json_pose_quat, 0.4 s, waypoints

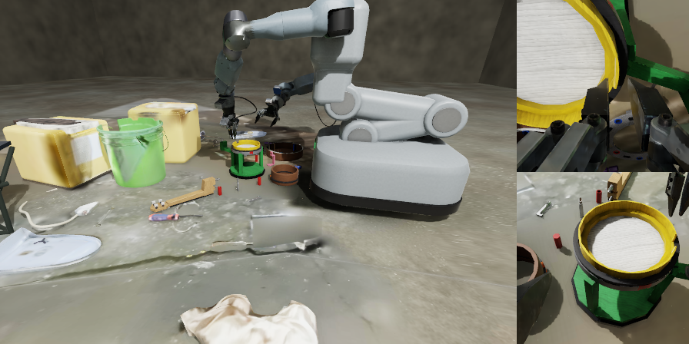R 336 -167 251, 30 77 -56, 95 -31 8, 100. L 479 -66 197, -5 -25 -97, 98 -19 0, 15. Camera 43 1275 603, 20 -89 -40, -98 -22 0
{"right": {"position": [0.336, -0.167, 0.251], "rotation": [0.246, -0.704, -0.532, -0.400], "gripper": 0.100}, "left": {"position": [0.479, -0.066, 0.197], "rotation": [0.084, 0.763, 0.633, -0.099], "gripper": 0.015}}

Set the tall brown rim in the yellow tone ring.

{"right": {"position": [0.292, -0.135, 0.207], "rotation": [0.228, -0.564, -0.732, -0.306], "gripper": 0.083}, "left": {"position": [0.479, -0.062, 0.217], "rotation": [0.085, 0.764, 0.632, -0.100], "gripper": 0.017}}
